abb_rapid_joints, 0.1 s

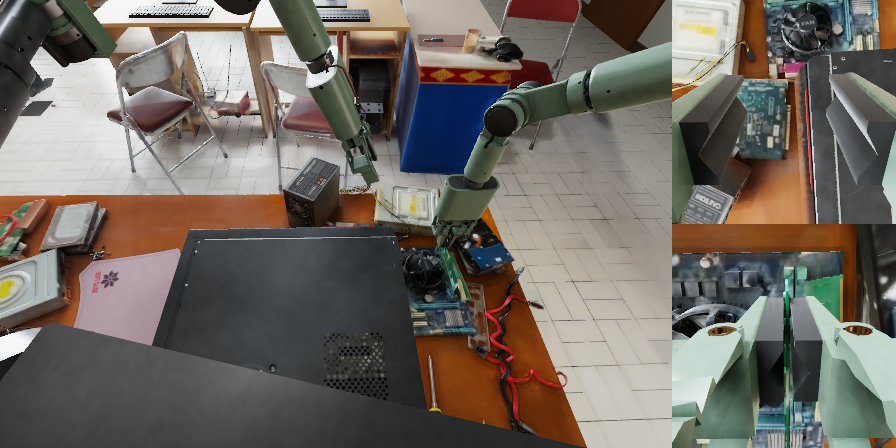R joints 11 86 -44 -64 131 50 41, 585 -157 82, -1 0 -100, 24 -97 0, 3. L joints -13 65 -8 -99 -100 67 -11, 538 38 322, 7 -41 -91, -98 -18 0, 41. Torso joints 597. Base. Head 12 52. Camera 103 12 708, 60 12 -79, 21 -98 1
T_ROB_R: MoveAbsJ [11.3,85.7,-43.9,-63.9,130.8,50.1,41.2], vmax, fine, tool0;
T_ROB_R: g_MoveTo 3.2;
T_ROB_L: MoveAbsJ [-13.3,64.8,-8.4,-98.7,-99.9,66.7,-11.2], vmax, fine, tool0;
T_ROB_L: g_MoveTo 41.1;
Set_torso [596.8];
Set_base [0.0,0.0,0.0];
Set_head [11.9,51.9];

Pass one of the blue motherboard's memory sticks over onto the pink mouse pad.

T_ROB_R: MoveAbsJ [14.8,84.5,-43.3,-65.4,132.6,52.2,43.0], vmax, fine, tool0;
T_ROB_R: g_MoveTo 0.0;
Set_head [11.9,51.8];
